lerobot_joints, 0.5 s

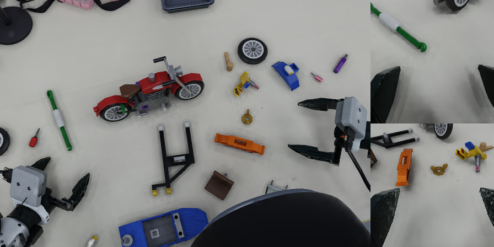R joints 8 -43 -15 6 26 -2 69, 234 -211 57, 53 77 -36, 83 -56 0, 82. L joints 0 40 11 9 -20 10 -53, 283 225 19, 68 -58 -45, -62 -78 6, 82. Camera 76 54 684, 33 -10 -94, -28 -96 0
{"right_j1.pos": 8.0, "right_j2.pos": -43.5, "right_j3.pos": -15.0, "right_j4.pos": 5.9, "right_j5.pos": 26.4, "right_j6.pos": -1.9, "right_j7.pos": 68.8, "right_grip.pos": 100, "left_j1.pos": -0.4, "left_j2.pos": 40.0, "left_j3.pos": 11.3, "left_j4.pos": 9.1, "left_j5.pos": -20.1, "left_j6.pos": 10.0, "left_j7.pos": -53.0, "left_grip.pos": 100}

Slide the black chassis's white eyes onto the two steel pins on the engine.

{"right_j1.pos": 8.0, "right_j2.pos": -43.5, "right_j3.pos": -15.0, "right_j4.pos": 5.9, "right_j5.pos": 26.4, "right_j6.pos": -1.9, "right_j7.pos": 68.8, "right_grip.pos": 100, "left_j1.pos": -7.0, "left_j2.pos": 43.8, "left_j3.pos": 6.5, "left_j4.pos": 14.9, "left_j5.pos": -18.6, "left_j6.pos": 3.2, "left_j7.pos": -65.1, "left_grip.pos": 28}
